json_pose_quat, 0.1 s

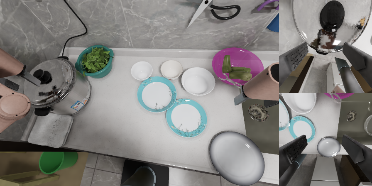R 439 -401 228, 4 2 -100, 2 -100 -2, 82. L 408 413 286, -1 1 -100, 30 -95 -2, 82. Camera 244 -120 684, 38 19 -91, 15 -98 -14
{"right": {"position": [0.439, -0.401, 0.228], "rotation": [0.010, -1.000, -0.011, -0.022], "gripper": 0.082}, "left": {"position": [0.408, 0.413, 0.286], "rotation": [0.008, -0.988, -0.151, 0.006], "gripper": 0.082}}

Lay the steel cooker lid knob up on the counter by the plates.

{"left": {"position": [0.449, 0.418, 0.293], "rotation": [0.008, -1.000, 0.005, 0.000]}}
